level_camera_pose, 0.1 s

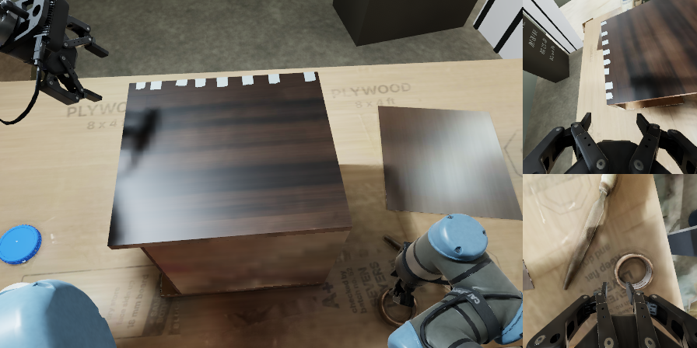R 308 852 214, 0 100 0, -26 0 -97, 40. L -301 504 513, 48 84 24, -3 29 -96, 88. Camera 902, 0 86 51, 100 0 0
R577713303500600500474500403040 L425626378548584524497529404088

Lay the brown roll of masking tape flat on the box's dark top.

R581714302500600500474500403040
